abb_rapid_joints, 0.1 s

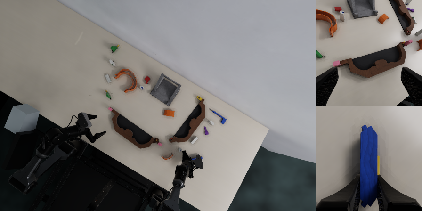R joints -5 97 -37 -36 25 70, 285 -376 20, 21 -26 -94, -70 -71 4, 21. L joints -6 54 -46 -31 55 26, 226 186 254, 51 -46 -73, -43 -87 25, 100. Camera 399 -84 1314, 7 5 -100, 50 -86 -1
T_ROB_R: MoveAbsJ [-4.8,97.2,-37.4,-36.4,25.5,70.2], vmax, fine, tool0;
T_ROB_R: g_MoveTo 21.2;
T_ROB_L: MoveAbsJ [-5.7,54.3,-46.0,-31.1,55.0,25.8], vmax, fine, tool0;
T_ROB_L: g_MoveTo 99.8;

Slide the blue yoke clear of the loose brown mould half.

T_ROB_R: MoveAbsJ [-5.0,96.9,-37.3,-36.1,25.2,69.9], vmax, fine, tool0;
T_ROB_R: g_MoveTo 38.9;
